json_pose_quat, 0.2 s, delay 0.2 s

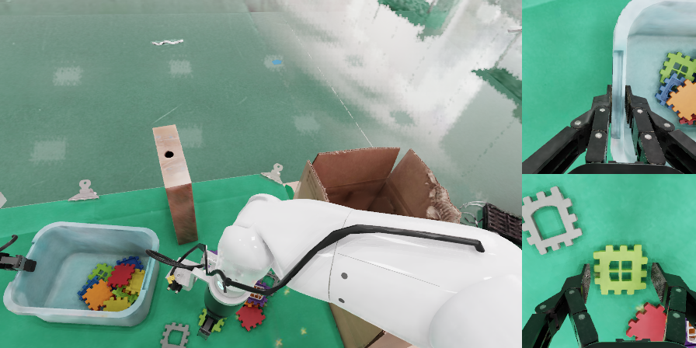R 422 -68 14, 8 13 -99, 79 -61 -2, 64. L 566 282 108, 28 -14 -95, -26 -96 7, 13. Camera 222 -55 745, 60 -22 -77, -23 -97 10
{"right": {"position": [0.422, -0.068, 0.014], "rotation": [0.042, -0.896, -0.437, -0.065], "gripper": 0.064}, "left": {"position": [0.566, 0.282, 0.108], "rotation": [0.055, 0.979, -0.125, 0.151], "gripper": 0.013}}

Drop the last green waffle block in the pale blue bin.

{"right": {"position": [0.423, -0.068, 0.012], "rotation": [0.043, -0.896, -0.437, -0.067], "gripper": 0.041}, "left": {"gripper": 0.003}}
